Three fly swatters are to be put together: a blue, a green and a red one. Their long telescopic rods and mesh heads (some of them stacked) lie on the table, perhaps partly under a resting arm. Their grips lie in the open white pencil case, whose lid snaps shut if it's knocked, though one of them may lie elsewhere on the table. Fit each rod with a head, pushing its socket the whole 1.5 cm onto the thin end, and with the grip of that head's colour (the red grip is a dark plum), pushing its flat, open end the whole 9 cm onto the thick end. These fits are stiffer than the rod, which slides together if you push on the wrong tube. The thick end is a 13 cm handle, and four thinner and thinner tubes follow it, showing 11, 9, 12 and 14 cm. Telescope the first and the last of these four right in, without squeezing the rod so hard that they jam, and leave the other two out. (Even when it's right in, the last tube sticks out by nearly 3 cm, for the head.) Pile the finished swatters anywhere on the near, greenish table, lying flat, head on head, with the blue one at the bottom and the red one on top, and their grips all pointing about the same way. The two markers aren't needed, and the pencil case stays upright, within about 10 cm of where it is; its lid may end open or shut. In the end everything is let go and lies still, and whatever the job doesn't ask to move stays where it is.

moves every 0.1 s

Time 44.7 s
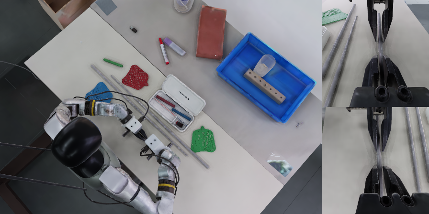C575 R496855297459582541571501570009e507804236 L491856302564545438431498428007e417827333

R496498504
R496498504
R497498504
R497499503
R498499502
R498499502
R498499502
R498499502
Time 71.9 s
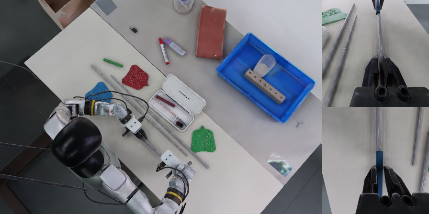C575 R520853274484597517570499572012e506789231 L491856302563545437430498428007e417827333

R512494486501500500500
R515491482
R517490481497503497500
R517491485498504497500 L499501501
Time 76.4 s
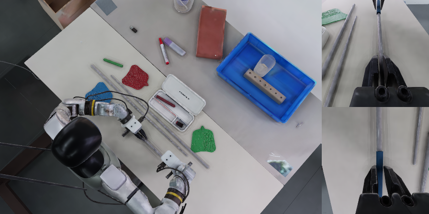C575 R520853273483597517571500571012e506789231 L491856302564545437430498428007e417827333

R496499504502498501500
R496499504
R496499504
R496499503
R496499503
R496499503
R496499503
R496499503
R496499503
R496499503
R496499503
R499499500
R501499498
R504499496
R506499495
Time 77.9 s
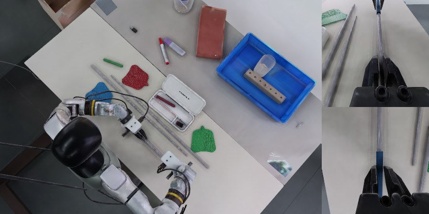C575 R520853273482597518569499572012e506789231 L491856302564545437430498428007e417827333

R505499495
R504501494
R504503494
R503503495
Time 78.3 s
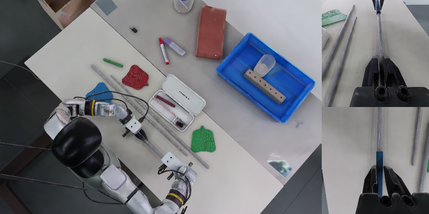C575 R520853273481596519568499573012e506789231 L491855301564545437430498428007e417827333

R502503496498502499500
R502502496498502499500
R502502495498502499500
R502502495498502500500
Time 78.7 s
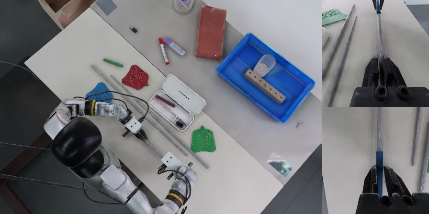C575 R520853273481596520568498573012e506789231 L491856301564545437430498428007e417827333

R502502495498502500500
R503501496498502499500
R503501496
R503501496
R502500498
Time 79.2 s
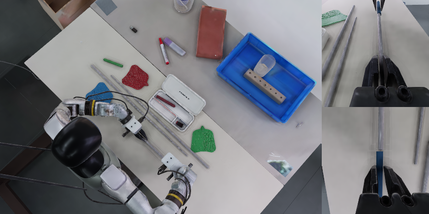C575 R520853272481596519569499572012e506789231 L491855301564545437430499428007e417827333

R502500499
hold
hold
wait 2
R499500501
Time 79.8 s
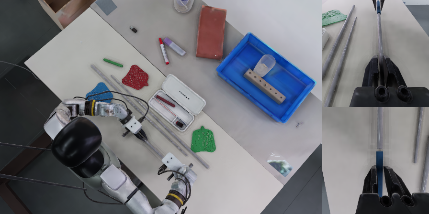C575 R521853272482597519570499572012e506788231 L491855301564545437430499428007e417827333

R498500503
R497500504
R496500504
R494501504
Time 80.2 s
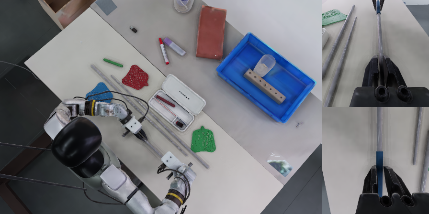C575 R520853273482597518570499572012e506789231 L491855301564545437430498428007e417827333

R494501505
R495501505
R495501505
R496501504
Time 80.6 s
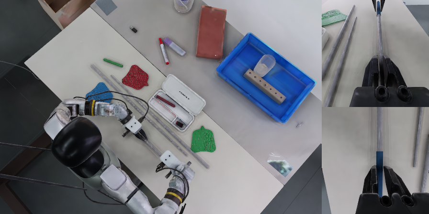C575 R519853274483597518570499571012e506789231 L491855301564545437430498428007e417827333

R497501503
R498501502
R498501502
R498500502
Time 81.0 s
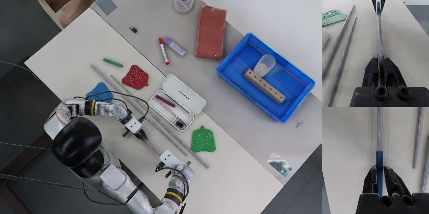C575 R518853274482597518570499572012e506789231 L491855301564545437430498428007e417827333

hold
hold
hold
R497500503502496502500
R494500506503492504500
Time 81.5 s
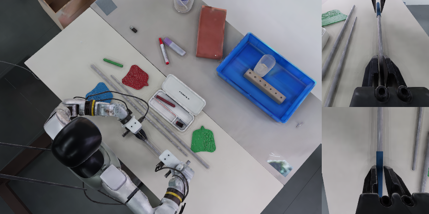C575 R518853275481596519568499573012e506790231 L491855301564545437430499428007e417827333

R492500508503499504500
R492500507502507503500
R489500509502503502500
R489499510502494502500
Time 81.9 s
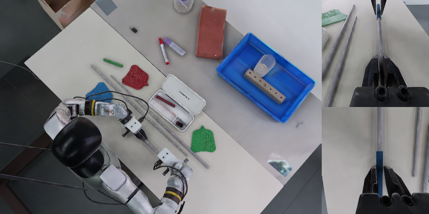C575 R515853278479595522569499572012e506791231 L491855302564545437430499428007e417827333

R490500509501497501500
R491501507500505501500
R489500507500501501500
R490500507500494501500
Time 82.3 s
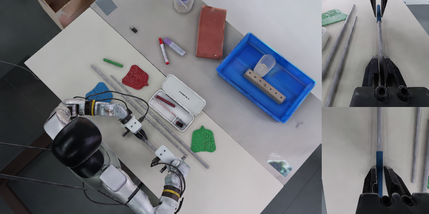C575 R513854280479595521569499572012e507792232 L491856302564545437430499428007e417827333

R490500508501497501500
R489500509501505502500
R486500511502501502500
R485499512502493502500
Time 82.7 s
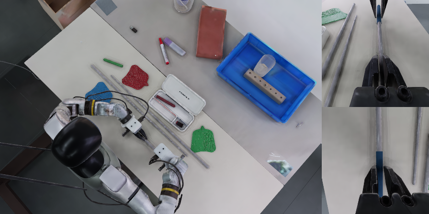C575 R512854282480596520571500571012e507794233 L491856302564546438431499428007e417827333

R484499514503495502500 L501499499
R484499513503503502500 L501499498
R484499512502500502500 L501499498
R484499513502492502500
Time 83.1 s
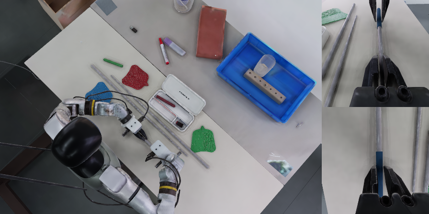C575 R508854285480596520570500571012e508796234 L491856302564545438431499428007e417827333

R484499514502495503500
R486500511502502502500
R487499508501505502500
R489499508501499502500
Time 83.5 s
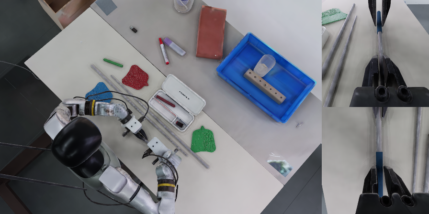C575 R506854288480596521571500570012e509798236 L491856302564545437430498428007e417827333

R488499509502491502500
R489499508503489502500
R491500507502498501500
R491499507502506502500
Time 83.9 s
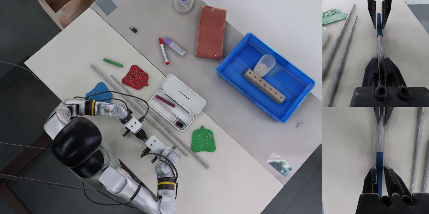C575 R504855289478595520568500574012e509799238 L491856302564545438431498428007e417827333

R492499506501504501500
R493498505502498502500
R493499505502495502500
R493499505503495502500
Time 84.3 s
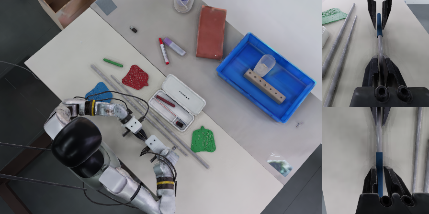C575 R504855290479596520571500571012e509800238 L491856302564545437431498428007e417827333

R493498505503496501500
R493498505503497502500
R493498504502497502500
R493498504502497502500
R493498504502497502500
R494498504502497502500
R494498504502497502500
R494498504502497501500
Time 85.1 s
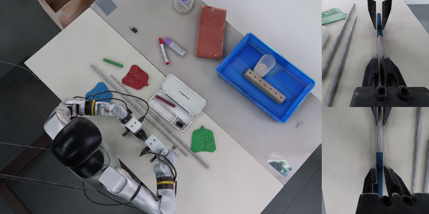C575 R503855290479596520570500571012e509800238 L491856302563545437430498428007e417827333

R495499505502498501500
R495499504502498501500
R494498504502498502500
R494498504502498502500
R494498504502498502500
R494498504502498502500
R494498504502498502500
R497498501502498502500 L500500500
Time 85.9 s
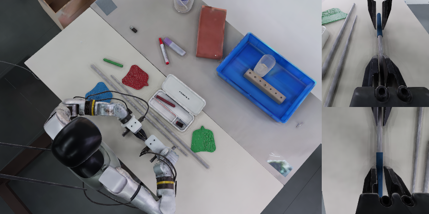C575 R503855290479596520570500572012e509800238 L491856302563545437430498428007e417827333

R499498499502498502500 L499500500
R499498499502498502513
R499499500501499501513
R503501498499501500508 L498503502
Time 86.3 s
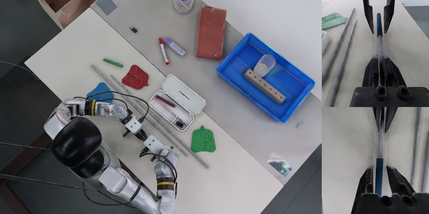C575 R502854291476594523567499574023e509799237 L492854301564543436430499429007e417828333

R504501497498502499500 L497505504501499503500
R504501497498502499500 L497505504501499503500
R505501497498503499500 L498504503
R505486498499503499500 L499500502
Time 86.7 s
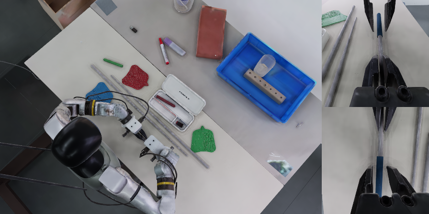C575 R502854290476595523567499574024e509799237 L491855301564544437430498429007e417827333

R505471499 L499498501502499502500
R502473500 L500497500
R512482509500507500500 L498496502503499503500
R524488515500513499500 L496495504504499504500
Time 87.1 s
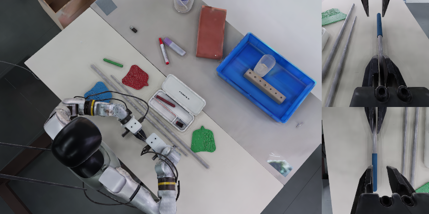C575 R504846291478595523569498572024e510795237 L491855301563547438431498428007e417827333

R534494519499518498540 L484495510503498503500
R536501516498520498540 L474496515502497502500
R531504513498517498540 L475497515501497500500
R532504512497517498524 L476494514500497498500
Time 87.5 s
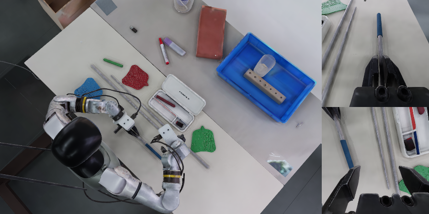C575 R516844300486595528584496555074e513798245 L482854306563552442433497426007e408824335

R534503514498517498512 L472495517500497498500
R533502514498516497500 L471496518500497498500
R535503513498517497500 L473495516500497497500
R537502516499518497500 L473496516500497497500
